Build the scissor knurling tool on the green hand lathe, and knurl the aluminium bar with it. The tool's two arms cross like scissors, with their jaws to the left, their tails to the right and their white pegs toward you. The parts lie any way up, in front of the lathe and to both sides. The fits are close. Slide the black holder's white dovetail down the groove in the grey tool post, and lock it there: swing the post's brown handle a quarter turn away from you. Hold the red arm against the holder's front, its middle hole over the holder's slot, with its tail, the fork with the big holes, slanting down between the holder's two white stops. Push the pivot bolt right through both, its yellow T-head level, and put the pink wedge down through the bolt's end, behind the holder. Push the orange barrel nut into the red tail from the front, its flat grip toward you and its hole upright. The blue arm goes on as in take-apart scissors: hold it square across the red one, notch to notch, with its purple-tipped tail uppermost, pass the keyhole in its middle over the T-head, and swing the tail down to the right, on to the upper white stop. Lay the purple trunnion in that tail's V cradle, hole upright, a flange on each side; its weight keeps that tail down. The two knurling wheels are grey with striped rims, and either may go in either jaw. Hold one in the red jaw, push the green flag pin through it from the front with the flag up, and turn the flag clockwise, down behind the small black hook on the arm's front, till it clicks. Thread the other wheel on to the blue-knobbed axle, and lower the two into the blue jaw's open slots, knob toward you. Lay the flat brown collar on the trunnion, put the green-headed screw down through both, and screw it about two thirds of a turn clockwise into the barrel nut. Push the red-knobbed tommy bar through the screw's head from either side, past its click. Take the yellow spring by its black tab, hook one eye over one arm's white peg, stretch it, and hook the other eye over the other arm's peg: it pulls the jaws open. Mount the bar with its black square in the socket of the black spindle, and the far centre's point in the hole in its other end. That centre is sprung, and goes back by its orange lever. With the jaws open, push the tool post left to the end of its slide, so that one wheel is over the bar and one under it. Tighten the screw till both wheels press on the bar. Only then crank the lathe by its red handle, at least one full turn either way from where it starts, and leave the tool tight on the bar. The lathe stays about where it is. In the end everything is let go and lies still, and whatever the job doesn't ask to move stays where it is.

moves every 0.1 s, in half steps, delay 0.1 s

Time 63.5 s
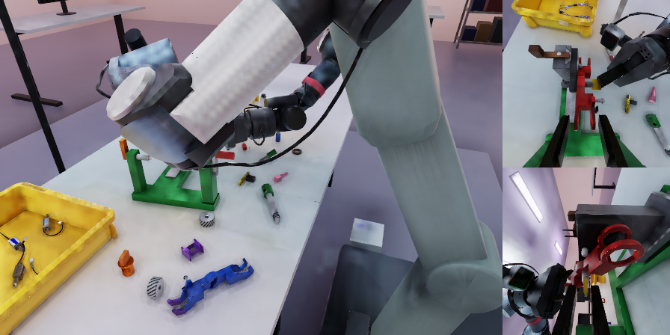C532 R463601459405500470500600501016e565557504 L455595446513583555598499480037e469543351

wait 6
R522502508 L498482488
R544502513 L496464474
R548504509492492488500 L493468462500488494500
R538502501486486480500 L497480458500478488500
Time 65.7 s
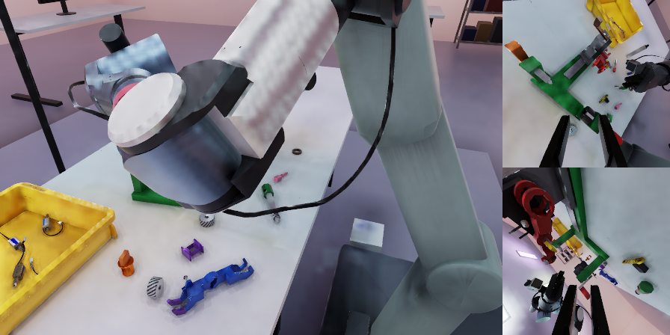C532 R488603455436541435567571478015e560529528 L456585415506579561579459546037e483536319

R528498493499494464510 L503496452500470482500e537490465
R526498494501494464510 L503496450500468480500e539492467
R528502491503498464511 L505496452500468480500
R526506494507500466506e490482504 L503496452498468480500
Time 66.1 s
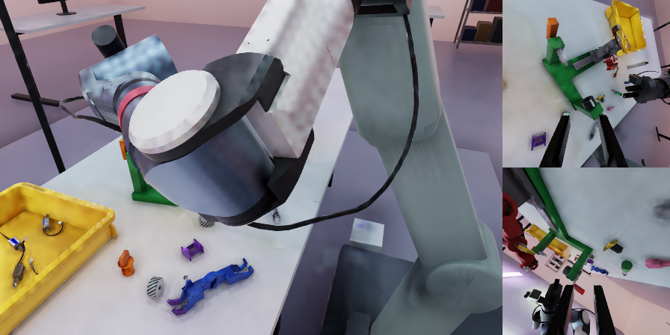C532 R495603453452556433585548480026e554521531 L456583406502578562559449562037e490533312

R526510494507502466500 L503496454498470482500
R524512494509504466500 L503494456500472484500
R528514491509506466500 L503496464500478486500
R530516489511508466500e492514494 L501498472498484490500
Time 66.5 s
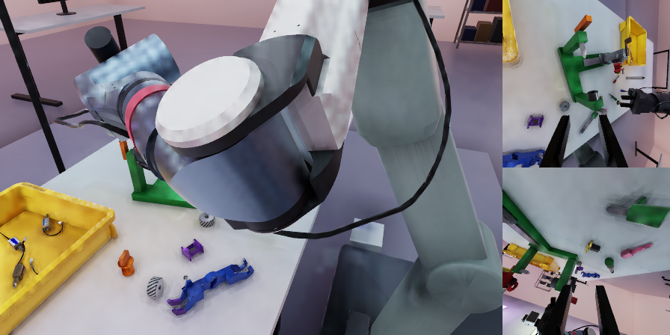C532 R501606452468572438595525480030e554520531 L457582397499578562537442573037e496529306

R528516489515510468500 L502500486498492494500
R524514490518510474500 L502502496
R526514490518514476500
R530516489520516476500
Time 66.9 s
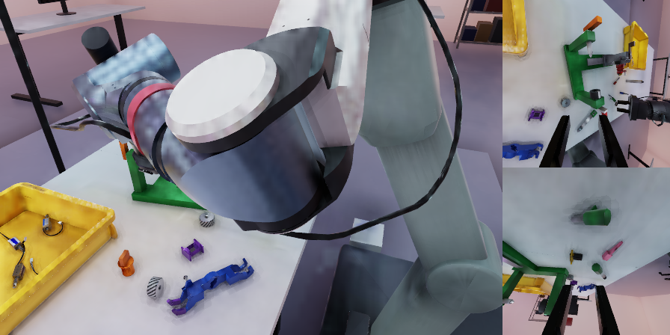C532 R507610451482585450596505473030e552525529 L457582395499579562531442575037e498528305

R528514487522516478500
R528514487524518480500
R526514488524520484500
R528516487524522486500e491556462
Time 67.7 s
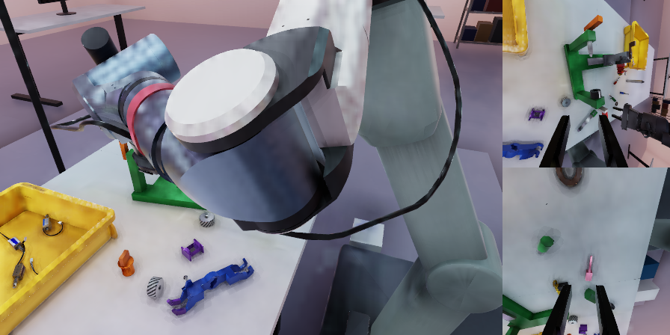C532 R518617448495599487582496443030e545543516 L457582395499579562531442575037e498528305

R510504496506504496500
R502500496
hold
hold
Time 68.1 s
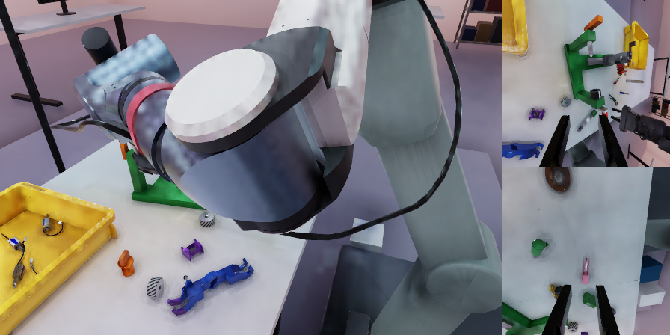C532 R520618448497600491581497441030e544546513 L457582395499579562531442575037e498528305

R500518498504504500494
R500534494508506500494
R506544490508504498490
R504548492508504496492
R504540494504504498495
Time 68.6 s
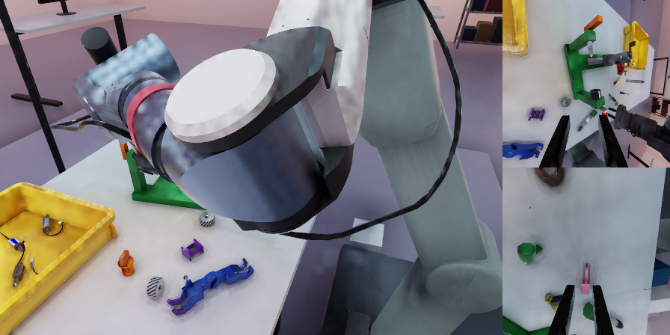C532 R520625447497600496578500438020e544549509 L457582395499579562531442575037e498528305

R502530496e514516486
R504516500
R502504498
hold
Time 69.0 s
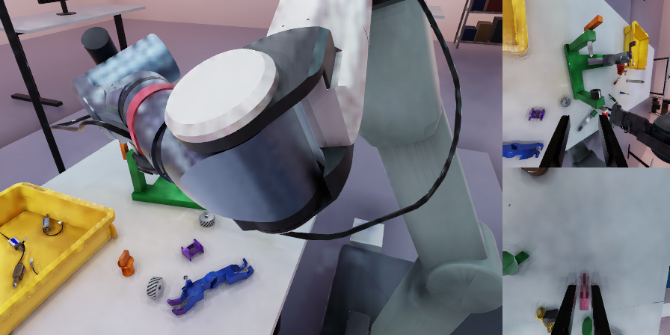C532 R520630447498600497578500437017e545552506 L457582395499579562531442575037e498528305

hold
R500502498
R500504498
R500504500
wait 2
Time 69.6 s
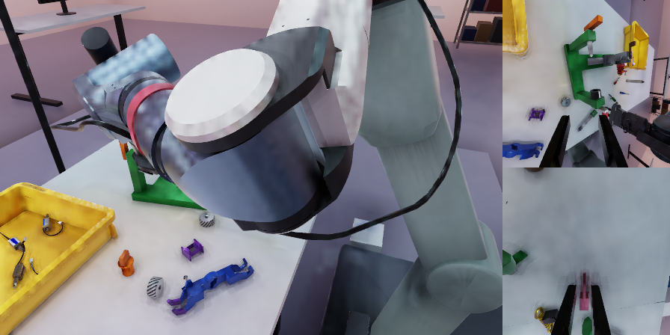C532 R520630446498600497578500437017e545552506 L457582395499579562531442575037e498528305

hold
hold
R502502500500500498483
R500500500500500500483
hold
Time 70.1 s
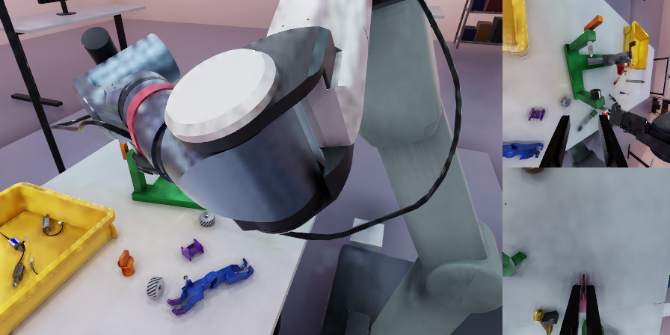C532 R520631446498600497578500437004e545552506 L457582395499579562531442575037e498528305

hold
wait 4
R502484500
R502468500
R496462500
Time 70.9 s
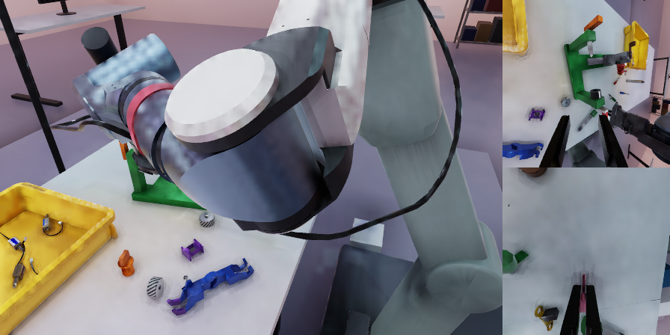C532 R521628446498600497578499437003e545552507 L457582395499579562531442575037e498528305

R494462502
R494478502
R494494502
R496498502
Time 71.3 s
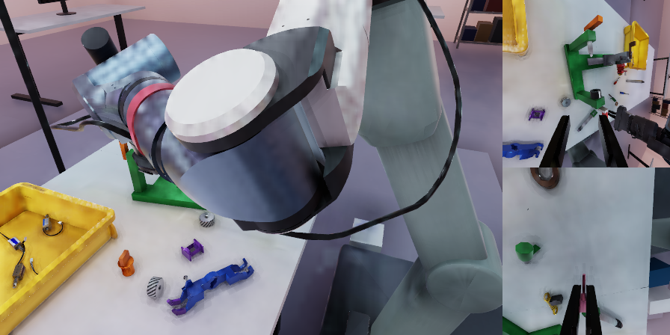C532 R520623446498600497578499437003e544550508 L457582395499579562531442575037e498528305

R496498502
R496498502
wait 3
R490484490494502498497
R480468482488504498497
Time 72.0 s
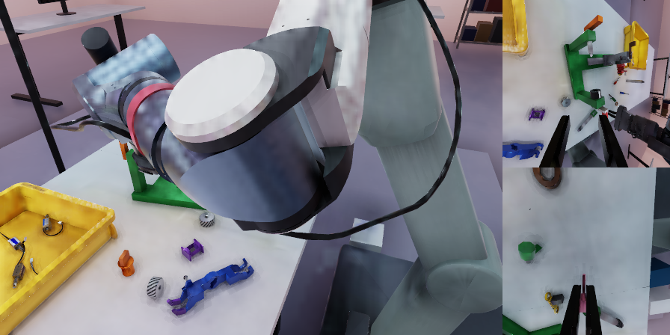C532 R520622446498600496577499437003e544550508 L457582395499579562531442575037e498528305

R461446471478506500497 L506490506502502494500
R453430463472506499497 L514480510502506488500
R445422461470508501497 L520468518502510480500
R443420459470508501497e492496500 L524460524501512472500
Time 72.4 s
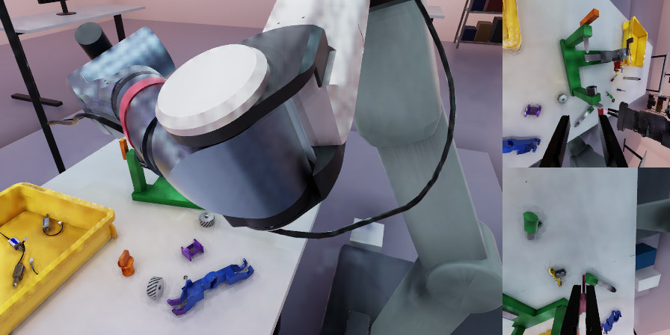C532 R512610439500598479574486435003e541547510 L460579396506578562529439574037e495527306

R443418457470508501497e492502494 L527454528501512470494
R447418453466510499497 L529452529501514470494
R447418455468508499497 L529452529501516470494
R443418457468508499497 L529452529501514470500
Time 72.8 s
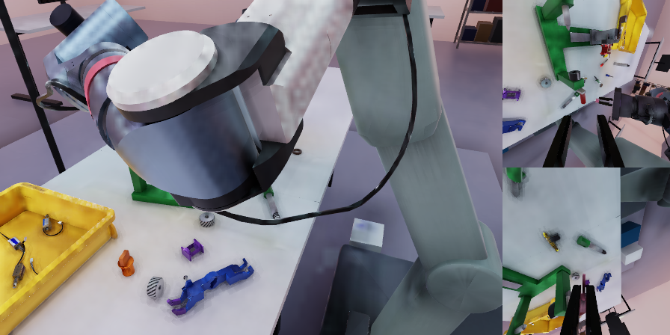C532 R501592430499590457570470435003e538546510 L466570401530574560521433571032e486526311

R447422459470508499497 L529452529503514468500
R449426463472510499497e484508478 L529454527503514470500
R461442469478506500497e488512478 L529474531504510478500
R474460476482504500497 L531492533502506484500
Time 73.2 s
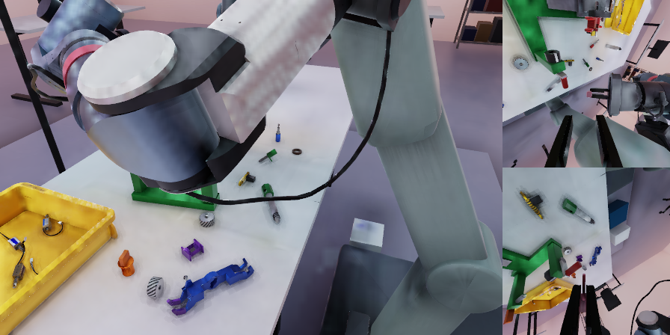C532 R491576422497579439566456439003e533545507 L472561407551564557512428569029e478528319

R488480488492502498497 L531510529502504490500
R496494496 L527520528
L516514516
L508502506
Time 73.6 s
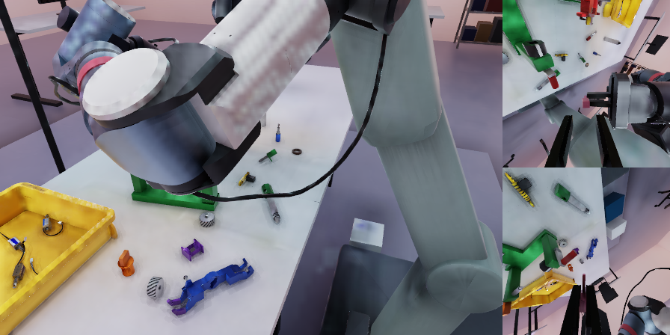C532 R488572420496576435565453441003e532546505 L477563412556560557510427568029e476532322

hold
hold
hold
L510510512496500500500
L518518522492500498500
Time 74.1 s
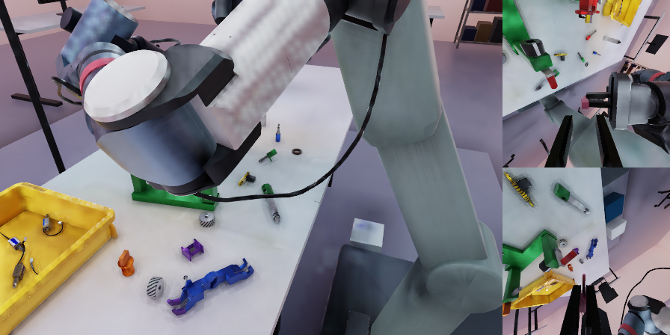C532 R488572420496576435565453441003e532546505 L478564413556561556509428569029e476532323

L522520526494500498500
L522520524494500500500
L520516518
L516512516
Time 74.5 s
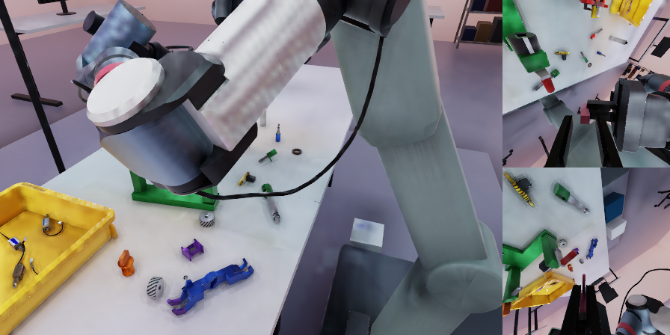C532 R488572420496576435565453441003e532546505 L482568417556563553509432572029e475534326

L508508508
L504500504
L500500502500500500470
L500500502500500500470
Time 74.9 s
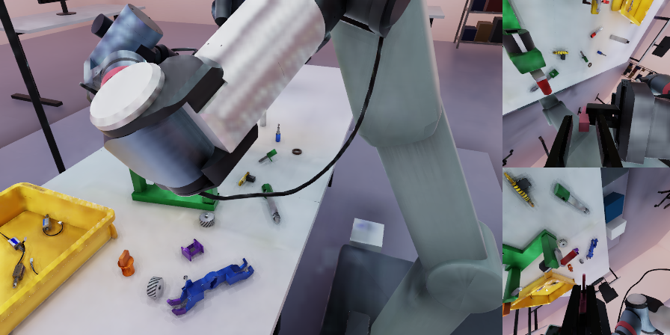C532 R488572420496576435565453441003e532546505 L484570419556563553509432573022e475536327

L500498502502500500486
L500498502502500500487
L500498502500500500487
L500498502500500500487
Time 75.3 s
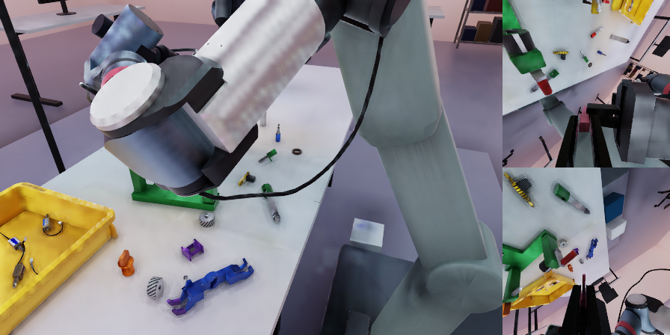C532 R488573420496576435565453441003e532546505 L484570419556563553509432572014e475536327

hold
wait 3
R500500500498500500514
R500500500498500500513
R500502500500500500509
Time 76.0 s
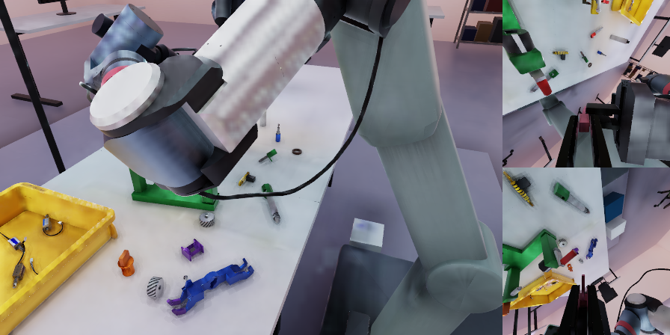C532 R488572419496576435565452441011e532546505 L484570419556563553509432572013e475536327

hold
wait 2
R500482516
R503464530
R499458536
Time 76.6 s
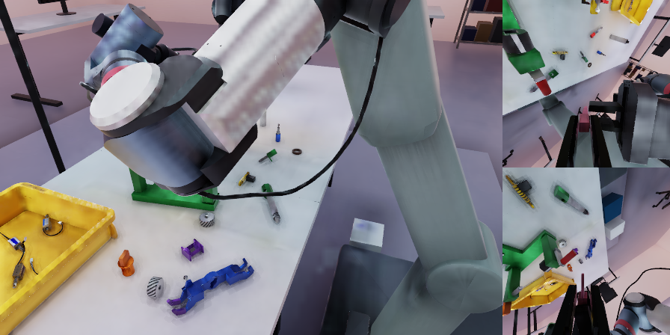C532 R489570422497576435565452441016e532545507 L484570419556563553509432572013e475536327

R499460536
R498476522
R498492506
hold
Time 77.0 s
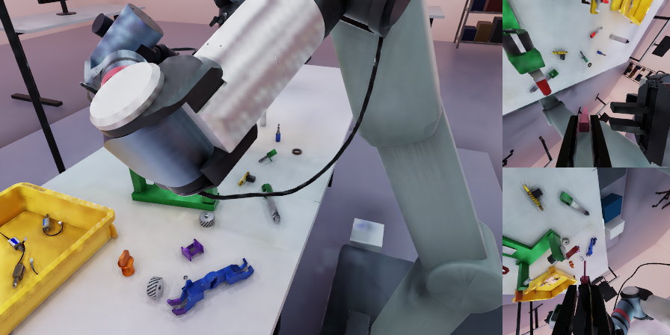C532 R489564427496576435565452441016e533541511 L484570419557563553509432572013e475536328

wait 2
R500500510502496506500 L492500506502506504490
R502504520504490510500 L484500514502512510490
R507508532508484516500 L472500525502518518490
R509510540510478520500 L467498531504524522490
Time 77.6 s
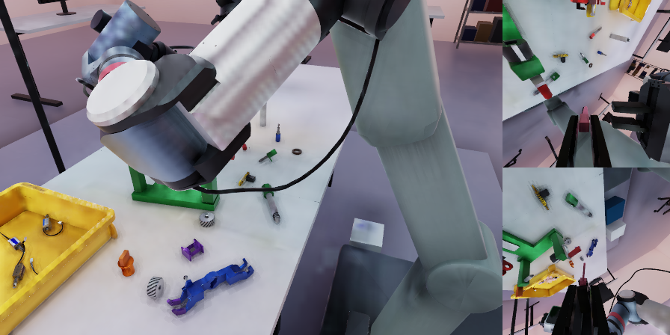C532 R489565430496577436571458444016e534540512 L482570421556566550517432571013e473536331

R507512546510476520500 L463496537506526524490
R509514548510476520500 L461498539506528524490
R509512548510476522500 L461498539504528524490
R509512548510476522500 L463498539504528524490
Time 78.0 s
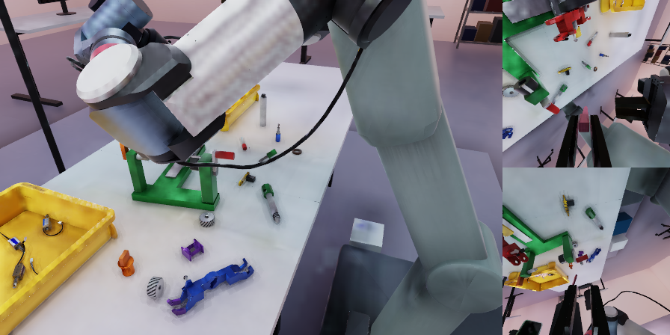C532 R491567439494581442587475457016e539538517 L474569427553574541543434562013e466534343

R509512548510476522500 L463496537504528526490
R509512548510476522500 L463496537504526526490
R509512548510478522500 L463498539504528524490
R509512546510478522500e540496515 L463498537504528524490
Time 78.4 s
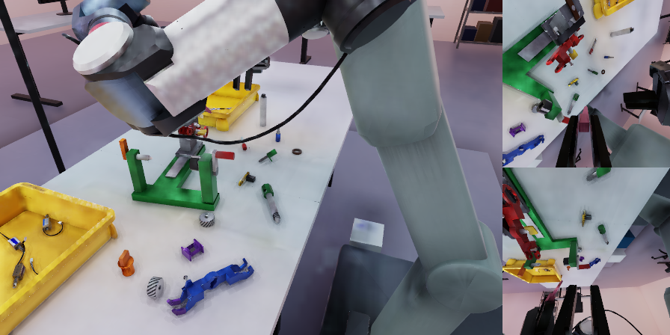C532 R492569449490584447596494473016e546535522 L466569435546582534566443548013e461530355

R509514548512476522500e540496513 L463498537504526524490e481462546
R511514548510476522500 L463500537504528526490e483460544
R509512548510476522500 L465502537504528526490
R511514548512476520500 L471506539504526524490
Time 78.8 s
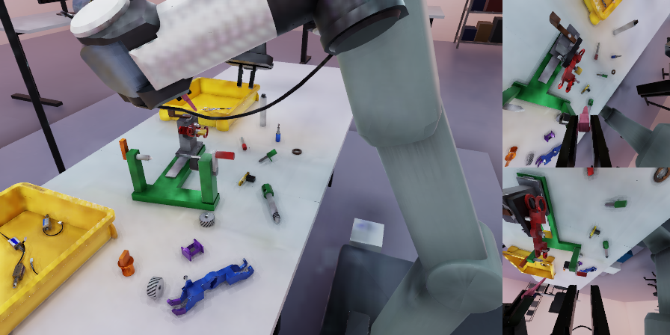C532 R494572459485586452599513493016e554532526 L458569442537589528584456530013e457524365

R509512548510478522500 L477514540504526524490
R509512548510478522500 L481518540504528526490
R511514548512476522500 L485522540504528526490
R511514548510476522500 L489526542504528524490
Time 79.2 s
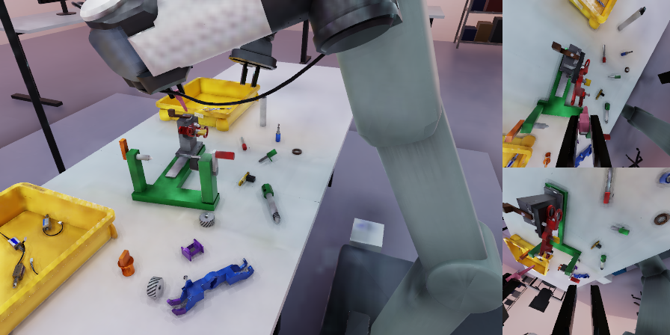C532 R495574469479587456594530514016e564528529 L453572450525594525596472510013e457522374

R511514548510476520500 L493532542504528524490
R511514548510478520500 L495532542504526524490
R511512548510478522500e552490497 L495532538504526522490
R513514550510478520500e550492495 L495530536504526522490
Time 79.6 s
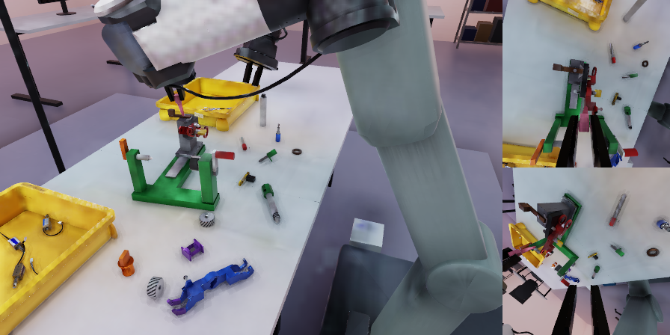C532 R497576478472586458583544534016e574524530 L450578458513596524599490489013e459523380

R511514548510478520500 L498534524502516516490
R511514548510476522500 L502540514500508508490
R511514548510476522500 L500528504
R511514548510478520500 L500510500
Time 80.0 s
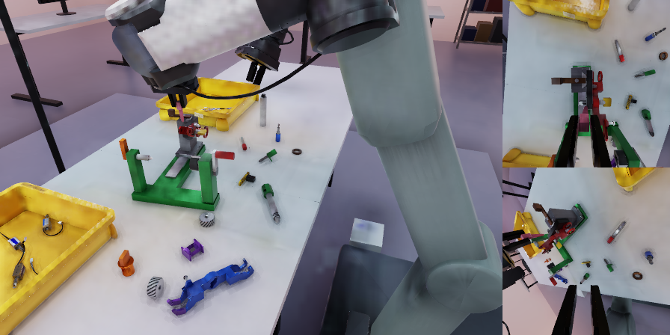C532 R499578488465584459565553554016e584522529 L450585462506597525598499479013e460525384

R511512548510478520500
R511512548510478522500
R511514544508480520500
R511514542508480518500
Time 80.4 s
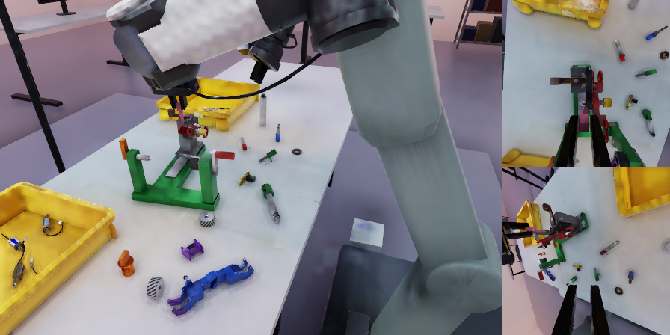C532 R500580498459581459544557569016e590521527 L450586462506597524598499479013e461525384

R507508534506484514500
R506506526504490510500
R504504512502496506500e508512490
R502504504
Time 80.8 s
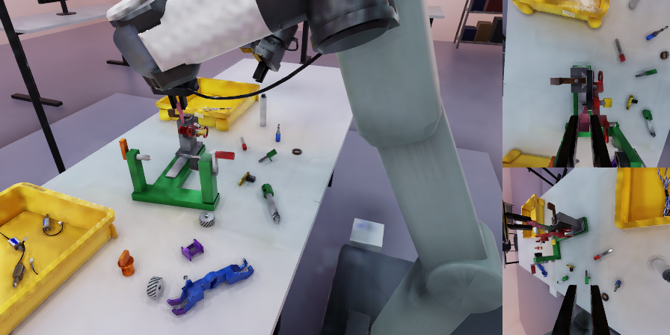C532 R502582504456579458530558576016e593522525 L450586463506597525598500478013e461525384

hold
hold
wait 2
L498512500500498500490
L494522502502496500490
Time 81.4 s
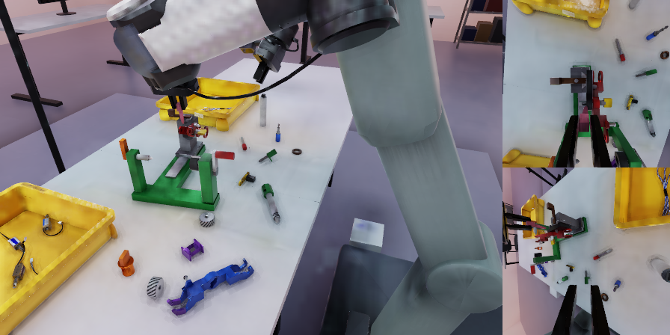C532 R502582504456579458531558575016e594523524 L450586463506597525598500479013e461525384

L498516500
hold
hold
hold
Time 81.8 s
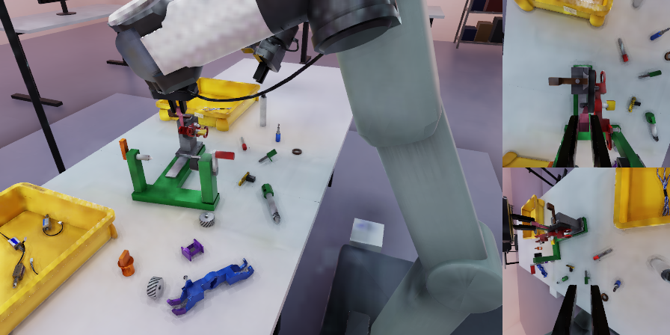C532 R502582504456579458531558576016e594524524 L449589463505597525598500480013e461526384

L498500500
hold
L498504500
L500504500
L500506500
L500506500
L500506500
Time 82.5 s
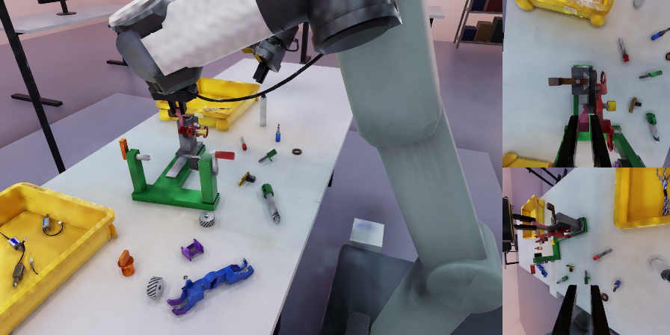C532 R502582505456579458531558576016e594524524 L449589463505597526598500480013e461527384

L500506500
L500506500
L502506500
L502506500
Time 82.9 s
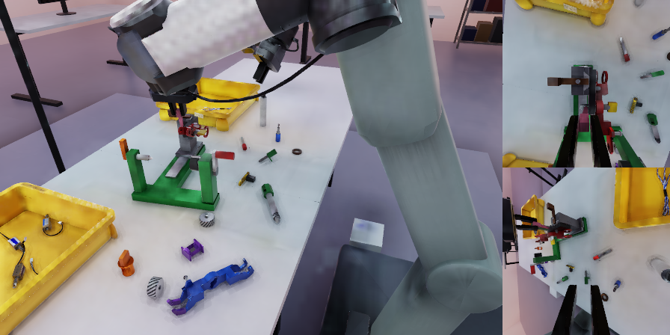C532 R502582505456579458531558576016e594524524 L449590463505597525598500480013e461527384

L500504500
L500504500
L500504500
L500506500
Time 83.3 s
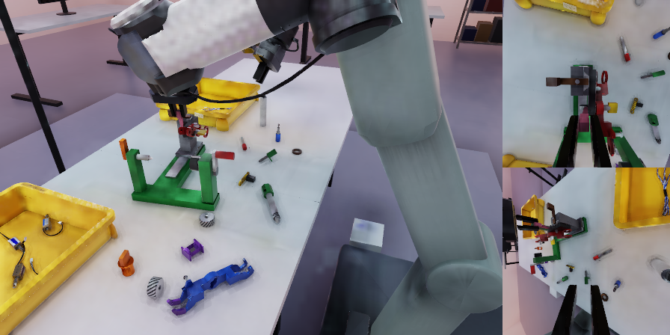C532 R502582505456579458531558576016e594524524 L449591463505597525598500480013e462527384

L500506500
L500506500
L500506500
L500506500
